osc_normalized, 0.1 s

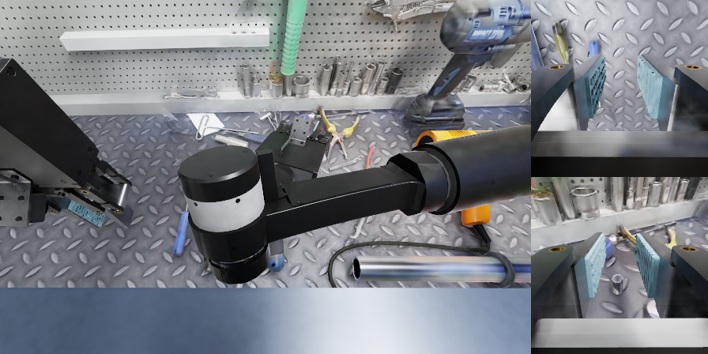R 489 -85 73, 87 -32 -38, -35 -94 1, 26. L 255 201 147, 8 1 -100, 0 100 1, 28. Base. Head 0 55. Camera 112 0 434, 57 1 -82, 0 -100 -1

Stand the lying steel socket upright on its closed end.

[-0.001, 0.002, 0.057, 0.000, 0.000, 0.000, 0.33, 0.000, 0.000, 0.000, 0.000, 0.000, 0.000, 0.30, 0.000, 0.000, 0.000, 0.000, 0.000]
